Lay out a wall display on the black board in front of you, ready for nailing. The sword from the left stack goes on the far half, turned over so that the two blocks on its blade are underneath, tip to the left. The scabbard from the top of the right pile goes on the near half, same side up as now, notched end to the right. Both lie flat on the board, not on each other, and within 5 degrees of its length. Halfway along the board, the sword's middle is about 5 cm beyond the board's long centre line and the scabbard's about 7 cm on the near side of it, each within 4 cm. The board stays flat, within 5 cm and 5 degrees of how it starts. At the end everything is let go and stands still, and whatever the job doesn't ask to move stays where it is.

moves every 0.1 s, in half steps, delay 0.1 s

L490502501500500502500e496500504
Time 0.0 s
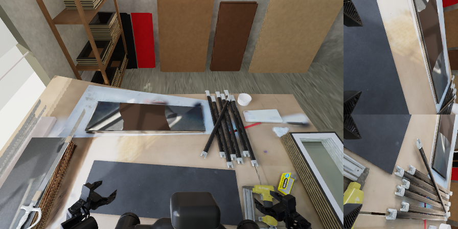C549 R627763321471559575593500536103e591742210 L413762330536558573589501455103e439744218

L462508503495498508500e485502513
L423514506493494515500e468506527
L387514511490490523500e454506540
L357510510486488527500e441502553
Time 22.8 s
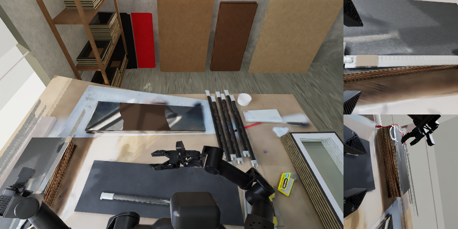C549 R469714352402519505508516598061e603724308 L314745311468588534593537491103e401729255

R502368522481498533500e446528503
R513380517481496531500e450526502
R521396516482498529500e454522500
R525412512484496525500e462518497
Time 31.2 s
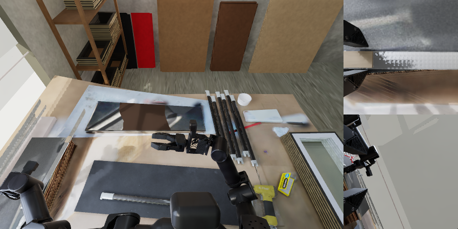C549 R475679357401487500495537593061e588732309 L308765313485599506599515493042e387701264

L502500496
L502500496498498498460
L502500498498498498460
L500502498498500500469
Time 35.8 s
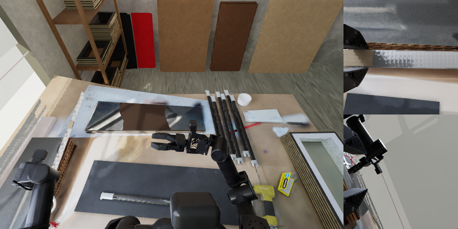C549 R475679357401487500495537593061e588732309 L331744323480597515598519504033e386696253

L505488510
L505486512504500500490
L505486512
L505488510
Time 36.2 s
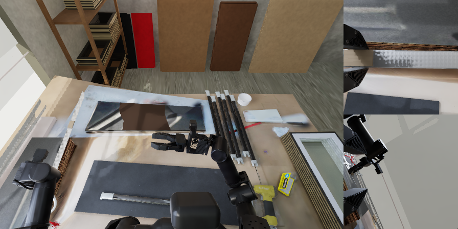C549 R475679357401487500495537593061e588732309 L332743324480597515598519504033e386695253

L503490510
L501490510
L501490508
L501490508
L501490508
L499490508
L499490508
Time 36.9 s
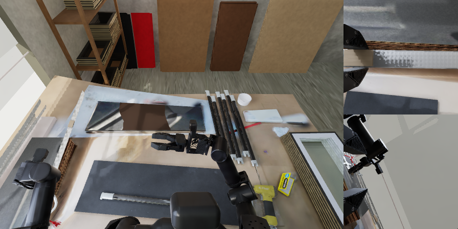C549 R475679357401487500495537593061e588732309 L332743324481597516598519504033e386695254

L499494506
L499494506
L499494506
L499494506
L500494504
L500494504
L500496504
L500496504
L500496504
L500496504
L500496502
hold
L504500504e500502498
L515506509504502494490e500506496
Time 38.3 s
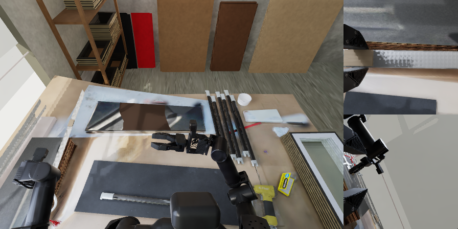C549 R475679357401487500495537593061e588732309 L332742325480597516598519504033e386695253

L531516515509504487490e503514492
L544522522514506481490e505520490
L562524531516510477490e505526490
L581524541518512471490e507532493
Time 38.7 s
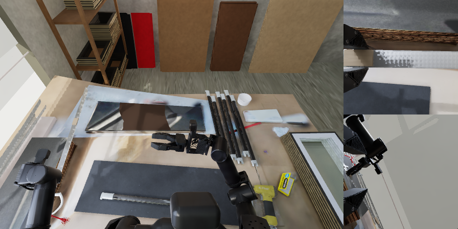C549 R475679357401487500495537593061e588732309 L342747329494597525600506501033e387699252

L598522552523514466490e508538495
L615514562527516462490e512544497
L631500569531520461490e514548501
L646486575534524459490e517552507
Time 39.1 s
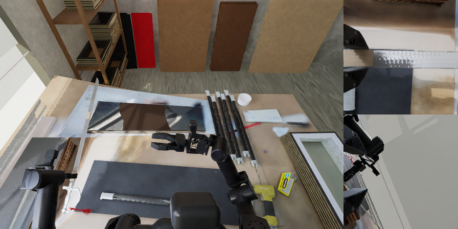C549 R475679357401487500495537593061e588732309 L365751341524588540597480488033e389707252

L660468576534526457490e519554516
L670448575536530457490e522554524
L677426571540532457490e524554530
L678408559540534457490e527552536
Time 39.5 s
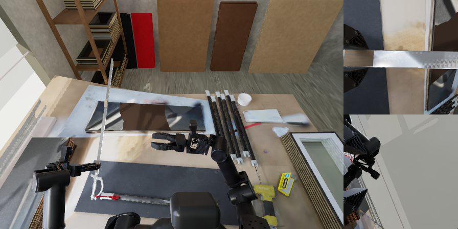C549 R475679357401487500495537593061e588732309 L400742355558564551582457461033e393717256

L675392545538536457490e528548545
L670380530538536459490e528544549
L659372513537536463490e528538551
L645372494535536467490e528532551
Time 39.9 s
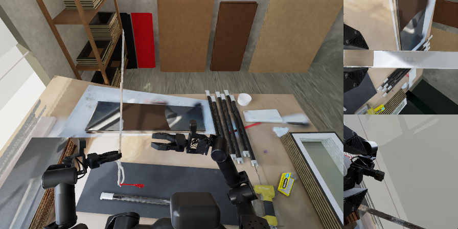C549 R475679357401487500495537593061e588732309 L435720361584531544554450432033e398726264

L626378483533534471490e528526551
L609388473530530474490e526520546
L589400467526528480490e523516542
L569420468519524484490e519510538
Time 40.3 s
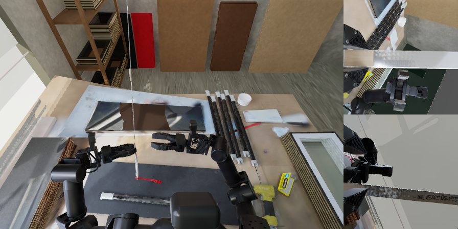C549 R475679357401487500495537593061e588732309 L457698356596507528528458414033e403730272

L551438472515518487490e514506527
L530464482509510493490e509504515
L513482491504504496490e503502506
L504494496
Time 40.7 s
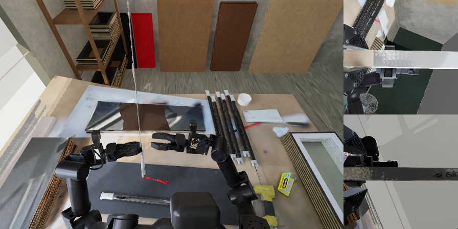C549 R475679357401487500495537593061e588732309 L464690353598500521519462410033e405731277

L504496496
L502496496
L502496496
L502496496
L502496496
L502496496
L502496496
hold
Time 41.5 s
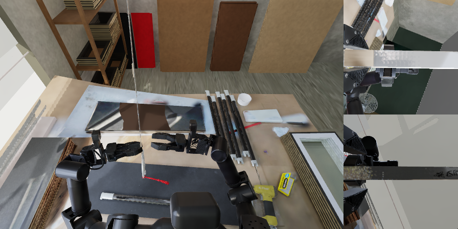C549 R475679357401487500495537593061e588732309 L464690352598500520519462409033e405731277

hold
hold
R488498501500500500489
R478498500500500500489
R474496500500500500491e505482514
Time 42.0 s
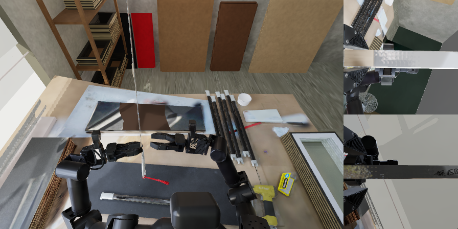C549 R473679357401487500495538592053e588731310 L464690352598500520519462409033e405731277

R476496500e513478515
R480504504
R480500502
R482496500
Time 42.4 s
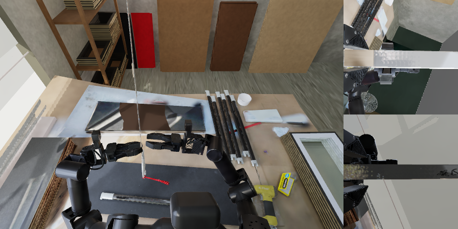C549 R469679357401487500495538592050e588728311 L464690352598500520519462409033e405731277

R484496499e513478513
R486498501e519474514
R488506505
R488502501
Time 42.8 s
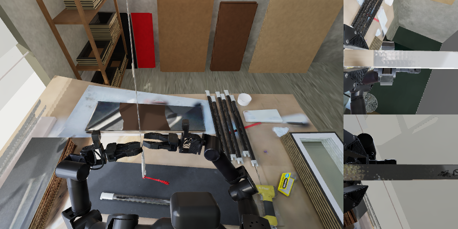C549 R466678357401487500495538592050e589726313 L464690352598500520519462409033e405731277

R490498501
R490496501e509480511
R492496501e515478511
R494504503
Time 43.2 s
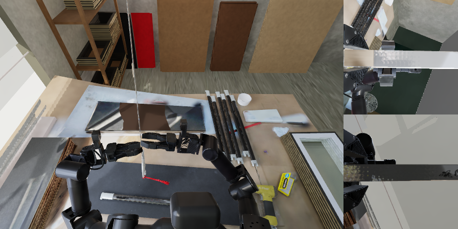C549 R463678357401486500495538592050e589724314 L464690352598500520519462409033e405731277

R494502501
R494500501
R492496501e507482509
R492498501e509480511
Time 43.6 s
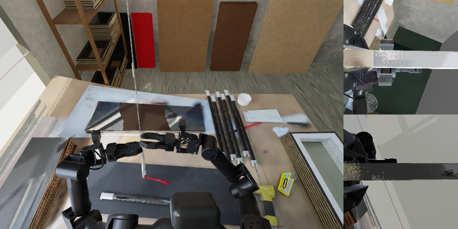C549 R462677357401486500494538592050e589723315 L464690352598500520519462409033e405731277

R494502503
R494502501
R494498501
R492498501
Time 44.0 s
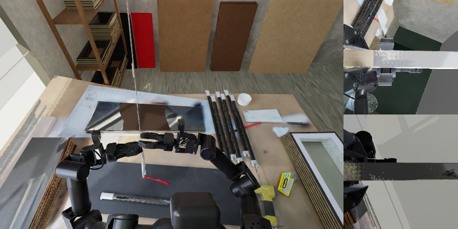C549 R461678357401487500495538592050e590721316 L464690352598500520519462409033e405731277

R494498501e507482509
R496498500500500498460e509482507
R502502504502500496460
R502500502500500500460
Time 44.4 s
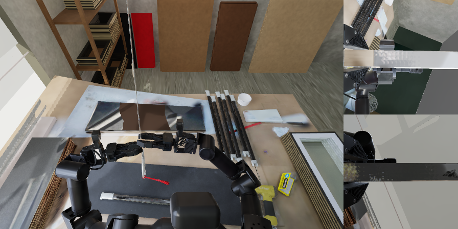C549 R460678357401487500495538592032e591719317 L464690352598499520518462409033e405731277

R502500500500500500468
R502500502500500500468
R502500502500500500468
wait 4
L500500502500500500540
L500500502500500500540
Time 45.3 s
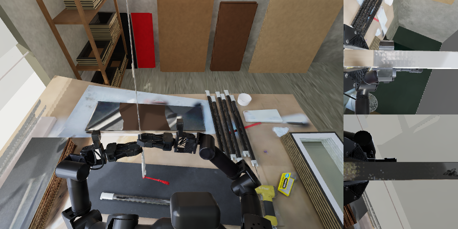C549 R460678357401487500495538592032e591719317 L464689352598499520518463409035e405731277

L500502500500500500540
R500494498 L500504500500500500540
R500494498 L500506500498500502535
R500494498 L500506500498500502525
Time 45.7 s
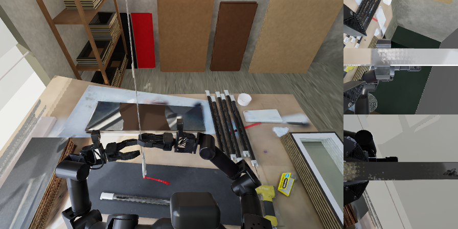C549 R460678357401488500495538592032e591719317 L464689352598499520518463409091e405731277

R500496500 L502506500498500502512
L502504502
L502504502
L502506500
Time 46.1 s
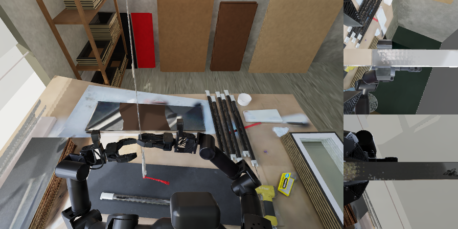C549 R460678357401487500495538592032e591719317 L464689352598499520518463409104e405731277

L500506500
L500506500
L502506500
L502506500
L500506502
L500506502
L500506500
L502506500
L502506500
L502506500
L502506500
L502506500
L500504502
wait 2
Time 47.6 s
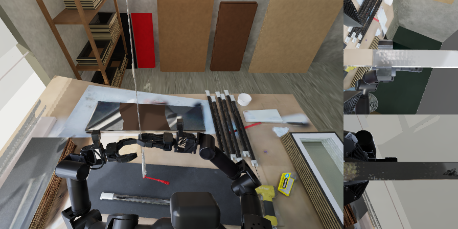C549 R460678357401487500495538592032e591719317 L464689352598500520518463409104e405731277

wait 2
L496502500500498498500e502504496
L486498501502496498500e503506492
L472494502502490496500e505510486
L456490500504484494500e508516479
L440492499505480492500e510520471
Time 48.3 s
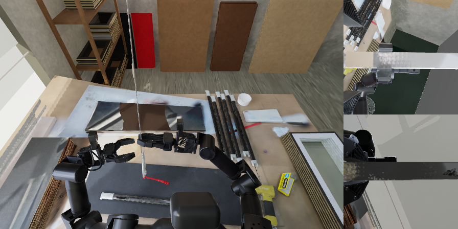C549 R460678357401487500495538592032e591719317 L459688353596497527524464410104e406733274

L424494496505476492500e511522465
L410498492503470490500e514524457
L399502485503466490500e516526449
L386508476503462492500e519526443
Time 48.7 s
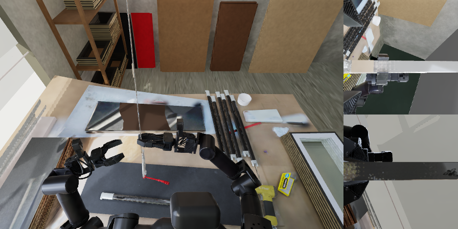C549 R460678357401487500495538592032e591719317 L441687352589490546540465415104e408737266

L377512463501458492500e521526438
L371516453499454492500e524524432
L367520441499452494500e526520428
L366524426496450496500e528516426
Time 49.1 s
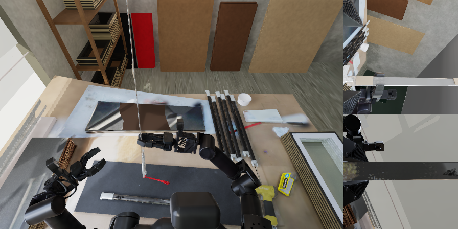C549 R460678357401487500495538592032e591719317 L415690343569486571563462432104e413742254

L371526413494450498500e530512424
L378526401494450499500e532508424
L389522392492450501500e532504424
L399520385490452501500e532498426
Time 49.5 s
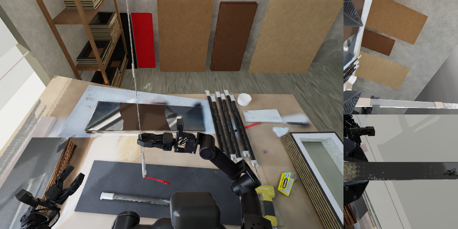C549 R460678357401487500495538592032e591719317 L390694324540489591582460459104e419743239

L409516384490454503500e532494432
L425510387492458505500e531494438
L441504395492464505500e529492446
L454502406492468503500e524490454
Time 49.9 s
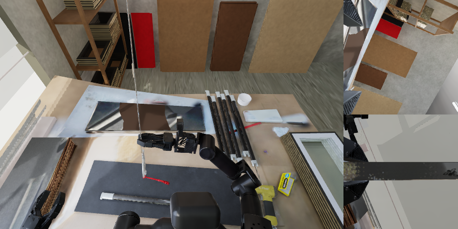C549 R460678357401487500495538592032e591719317 L373696301511496599591460488104e425743228

L464498423494474503500e521490462
L477498442494482503500e516492471
L487498465496490504500e509494483
L495500486e505498492
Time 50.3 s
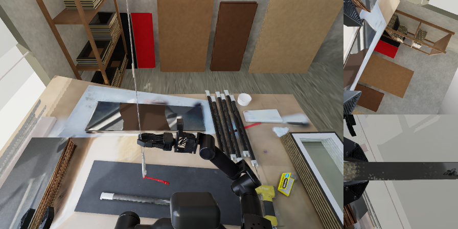C549 R460678357401487500495538592032e591719317 L368696289498500600593462502104e428741222

hold
hold
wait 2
R495504494502498498490e500496502
R480522474505494490490e499486508
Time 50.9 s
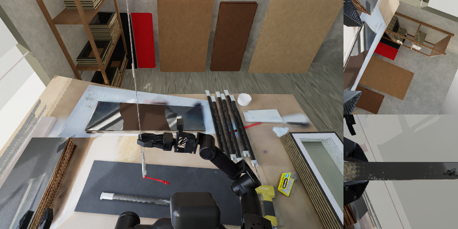C549 R460678357401487499495538593032e591718318 L368696289497500600593463502104e428741221

R464548449508488479490e499472514
R456578426511484467490e498460520
R457606414513480459490e500446524
R469636411518478451490e500434526
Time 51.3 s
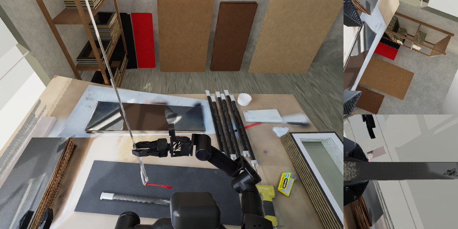C549 R451692343401508488492533594032e590711321 L368696289497500600593463502104e428741221

R493662419521478444490e502426526
R524682434521480438490e502418522
R560694457522484432490e504412518
R598698482524490430490e507410513
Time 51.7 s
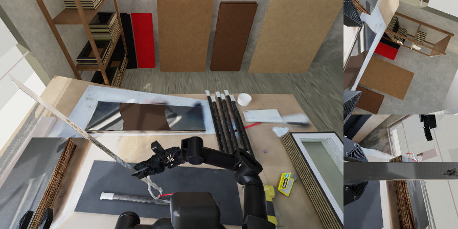C549 R454729328417551478489524597032e590696325 L368696289497500600593463502104e428741221

R634686509524494430490e509408507
R666668532522496430490e510408501
R684638554522502432490e510412495
R693608564519506437490e511418491
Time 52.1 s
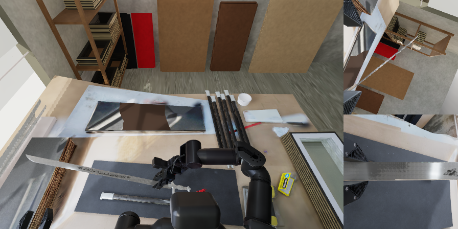C549 R485763331452587486494513599032e591678326 L368696289497500600593463502104e428741221

R693578566519508443490e513426487
R681552561516510451490e513436485
R654530551511510461490e511448485
R619516540509508471490e509462489
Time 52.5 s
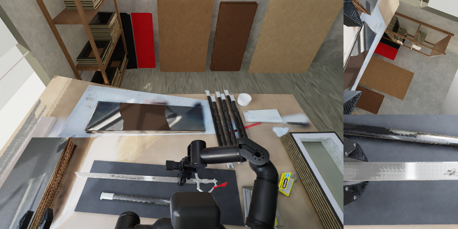C549 R519775342484599497502503600032e592666324 L368696289497500600593463502104e428741221

R574506524506506482490e507476493
R535502513503502492490e504490496
R515500507
R510500505
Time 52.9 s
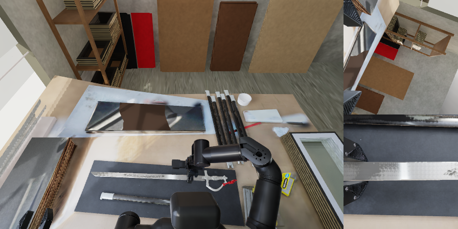C549 R528776345491600500504501600032e593662323 L368696289497500600593463502104e428741221

R510500503
R510502503
R510502503
R510502505
R510502505
R510502505
R510502505
R510502505
R508500503
R504500500
hold
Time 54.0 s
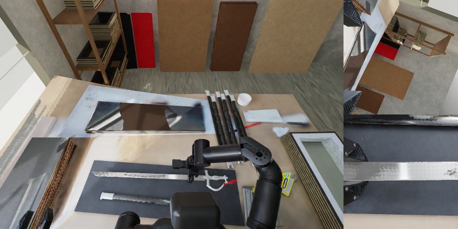C549 R529776345491600500504500600032e593662323 L368696289497500600593463502104e428741221

hold
R502512500
R502524500502500502490
R502532498
R502532496498502504490
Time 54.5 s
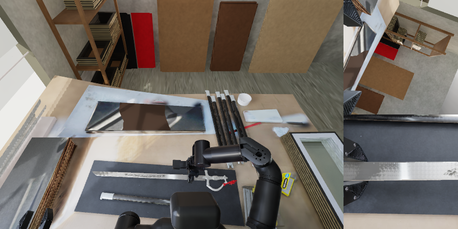C549 R529780346490600501504499600032e594664324 L368696289497500600593463502104e428741221

R500530498
R502520500
R500518498
R498520500502500502490
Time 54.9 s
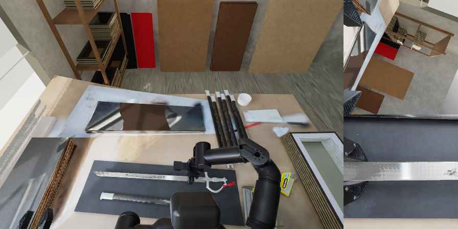C549 R529784346489599501505500600032e595668324 L368696289497500600593463502104e428741221

R498522498e508524503
R500520496
R498518496
R498516500500500502490
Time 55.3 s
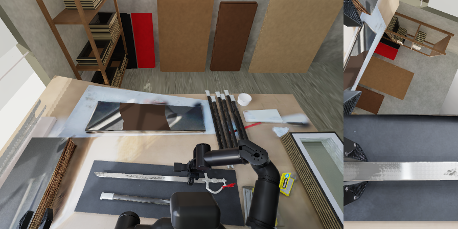C549 R529788346488599501505500600032e595671325 L368696289497500600593463502104e428741221

R498514498
R500514498
R500512500
R500512498500500502490
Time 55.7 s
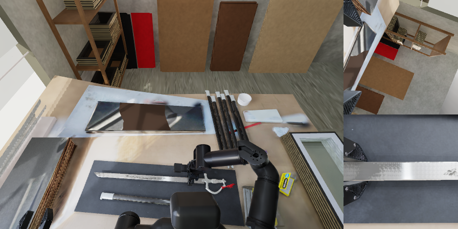C549 R529790346488599501505500600032e595673325 L368696289497500600593463502104e428741221

R498510498
R500510498
R500508498
R500508500
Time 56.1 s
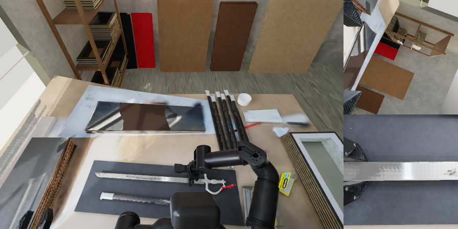C549 R529792346487599501505500600032e596674325 L368696289497500600593463502104e428741221

R498508500
R498510500
R498510498
R498510498e504514500
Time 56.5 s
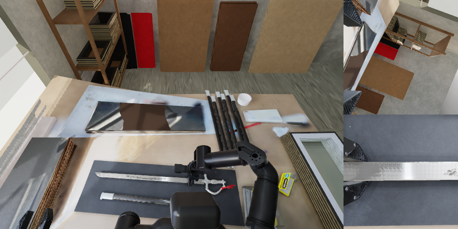C549 R529793346487599501505500600032e596675325 L368696289497500600593463502104e428741221

R498510498e504516500
R498508498
R498508498
R498504500
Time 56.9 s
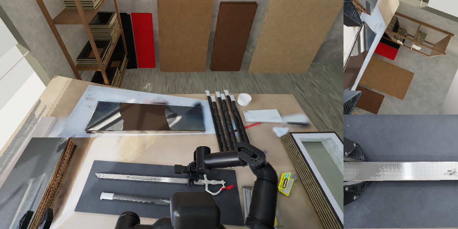C549 R529795346487599501505500600032e596677325 L368696289497500600593463502104e428741221

hold
hold
hold
R498502498500500502530
R498502498500500502530
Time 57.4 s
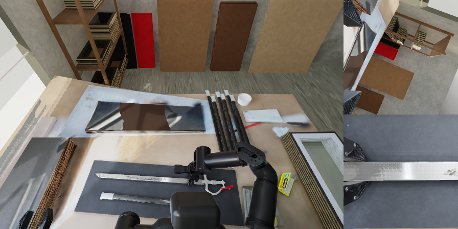C549 R529795346487599501505499600034e596677325 L368696289497500600593463502104e428741221

R500502498500500500527
R502502498500500500511
R502502496
R502502496
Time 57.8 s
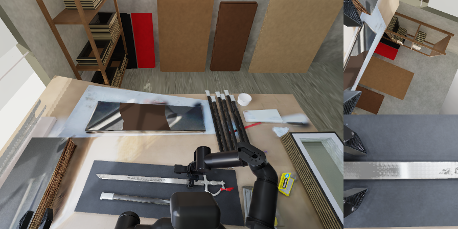C549 R529795346486599502505499600061e596677325 L368696289497500600593463502104e428741221

R502502496
R502502496
R502490496
R502478498
R500470502
R500468502
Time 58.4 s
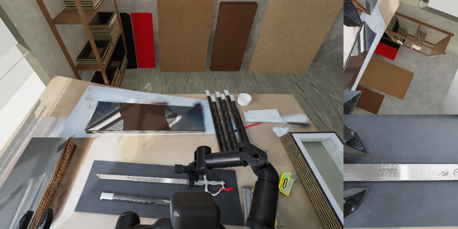C549 R529792345486599501505500600061e597675325 L368696289497500600593463502104e428741221

R502468502
R502468502
R502468502
R502468502
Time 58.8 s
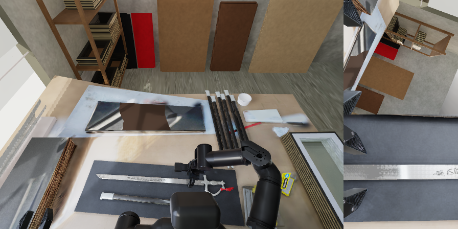C549 R529785345486599501505500600061e598672324 L368696289497500600593463502104e428741221

R502478502
R502490502
hold
hold
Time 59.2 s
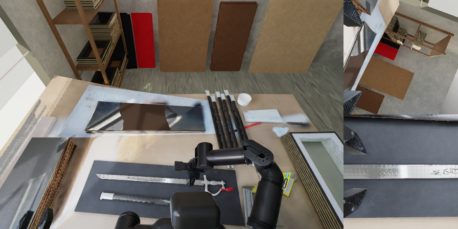C549 R529783346486599501505499600061e598670323 L368696289497500600593463502104e428741221

hold
hold
hold
hold
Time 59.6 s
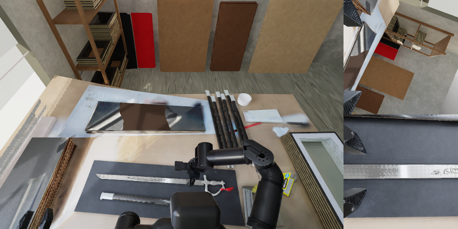C549 R529783346486599501505499600061e598670323 L368696289497500600593463502104e428741221

hold
hold
hold
hold
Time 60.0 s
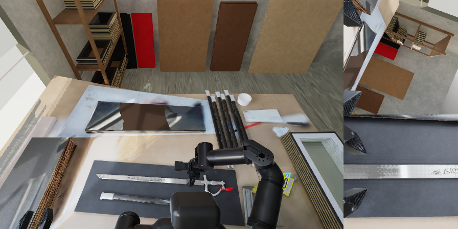C549 R529783346486599501505499600061e598670323 L368696289497500600593463502104e428741221

hold
hold
hold
